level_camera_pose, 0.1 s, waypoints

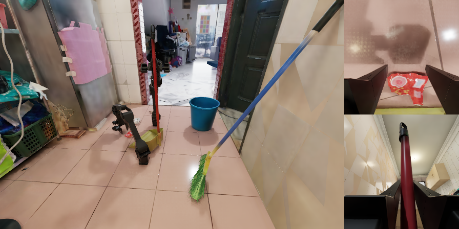R -107 106 893, 2 -77 -64, -100 0 -4, 16. L -447 758 1081, 16 98 -8, 49 0 87, 64. Camera 782, 0 47 88, 100 0 0
R473527473502423436400500496016 L388689520516598492549500587064

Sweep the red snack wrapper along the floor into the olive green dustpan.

R473528473501424435400501497000 L388691520515599492548499588066
